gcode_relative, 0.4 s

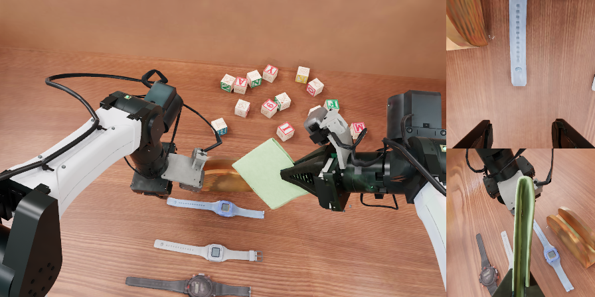R 313 -105 277, 18 82 -54, 85 -41 -33, 5. L 349 120 93, -1 -10 -99, -100 2 1, 37. Camera 40 -17 805, 50 3 -87, 10 -99 2

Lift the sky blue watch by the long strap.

T1 G91 G1 X-7.1 Y-8.3 Z5.2 A2.7 B2.0 C-2.8 S0.0
T2 G91 G1 X-1.2 Y-13.4 Z-5.5 A1.7 B-0.1 C-0.4 S36.2
